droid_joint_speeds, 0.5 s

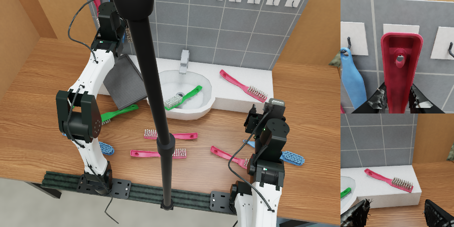R joints -5 28 34 -22 0 0, 254 -277 286, 96 -10 -25, -11 -99 -1, 57. L joints -2 101 93 6 -1 -1, 564 231 408, 100 -1 -5, -1 -100 2, 26. Camera -210 -34 981, 51 7 -86, 13 -99 0

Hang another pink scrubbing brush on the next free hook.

[0.00, 0.00, 0.00, 0.00, 0.00, 0.00, 0.42, 0.00, 0.08, 0.05, 0.04, 0.00, 0.00, 0.78]
